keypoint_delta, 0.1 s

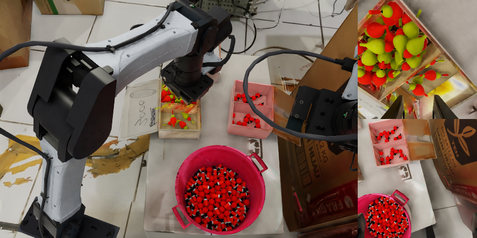R 251 415 198, 13 91 40, 94 1 -33, 98. L 38 613 362, 1 100 1, 74 0 -67, 27. Camera 713, 3 90 44, 100 -4 0

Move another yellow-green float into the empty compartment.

R500500500 L507502513478499485515500501
